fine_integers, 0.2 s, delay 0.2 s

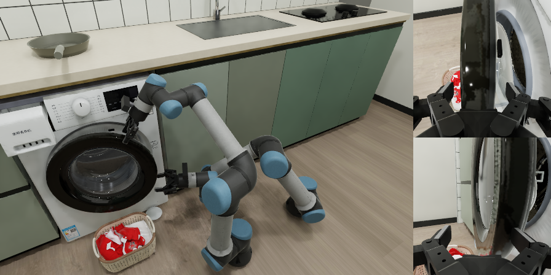R 367 486 377, 50 87 1, 87 -50 0, 85. L 445 562 646, 19 54 -82, 94 -34 -1, 74. Camera -492 804 1295, 65 -47 -59, -59 -81 0
36711,48560,37700,-15786,-9122,-15889,8497,44474,56162,64630,-22163,-15477,-6932,7419

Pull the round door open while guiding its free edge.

36713,48564,37698,-15796,-9115,-15891,8499,44548,56803,63862,-22190,-15580,-6900,4653
